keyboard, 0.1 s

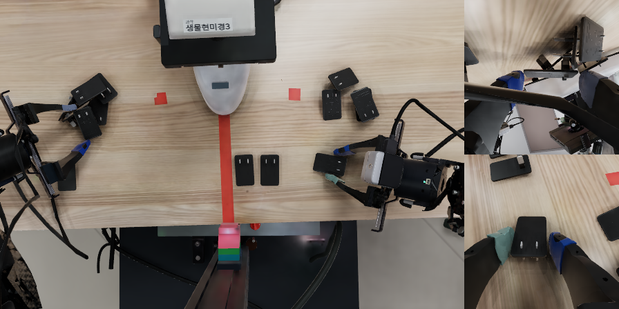R 138 699 21, -82 54 19, 22 0 97, 34. L -264 684 83, 61 65 45, -31 -33 89, 53. Camera 714, -3 100 5, 100 3 0

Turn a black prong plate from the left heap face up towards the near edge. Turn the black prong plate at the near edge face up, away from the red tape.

R> a1 r6 x9 L> a1 r8 x7
